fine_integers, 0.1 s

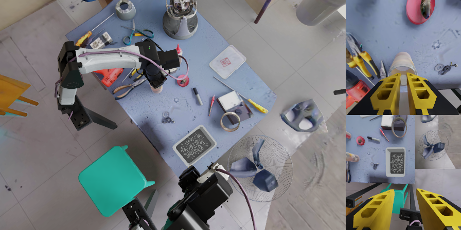R 302 -243 260, 33 15 -93, 13 -99 -11, 42. L 393 170 90, 2 0 -100, 2 -100 0, 11. Camera 279 -132 903, 11 16 -98, 83 -56 0
30215,-24284,25958,-29616,-1608,-5154,4243,39278,17039,8975,31380,291,267,1067

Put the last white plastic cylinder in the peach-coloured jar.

31394,-20530,24037,-29617,-1258,-4347,4183,38949,17296,6744,31466,292,-680,538
